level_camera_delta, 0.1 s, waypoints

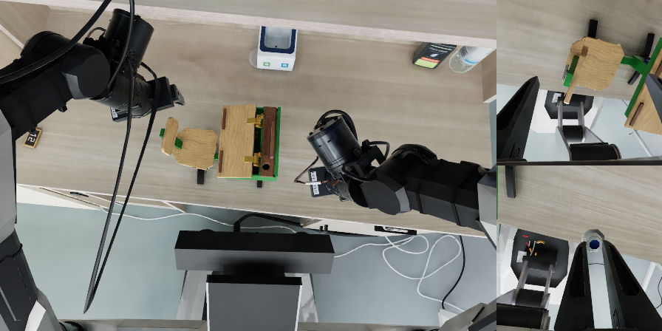R 155 646 137, -3 96 29, 99 -2 16, 12. L -167 606 254, 16 97 20, 96 -20 19, 85. Camera 830, 0 97 23, 100 0 0

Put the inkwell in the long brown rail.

R449472501496499502488 L500500500499501500501
